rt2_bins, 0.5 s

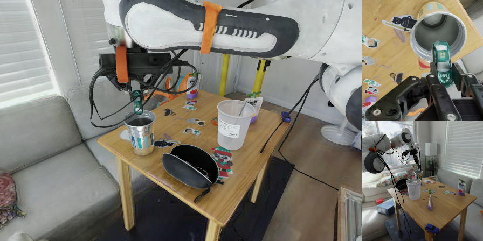R 735 219 194, 22 -23 -95, 72 70 0, 26. Camera 338 592 441, 47 -71 -53, -83 -56 1

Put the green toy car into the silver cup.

0 128 129 87 128 128 128 226
